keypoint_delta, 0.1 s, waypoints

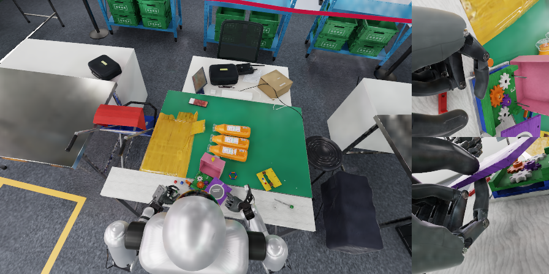R 163 1258 394, -78 3 62, 11 99 10, 5, tips 24 112 103, 9 122 134, -4 97 79, -24 102 82, -45 98 76. L -130 1222 392, 98 9 19, 17 19 -97, 18, tips 4 -108 113, -3 -125 139, -11 -95 78, -31 -98 78, -52 -94 71. Camera 1341, 2 84 54, 100 -3 0

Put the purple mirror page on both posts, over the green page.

R449501567484509474483498474t500500500r500500500 L500500500500501496499499504t501499499i500501499
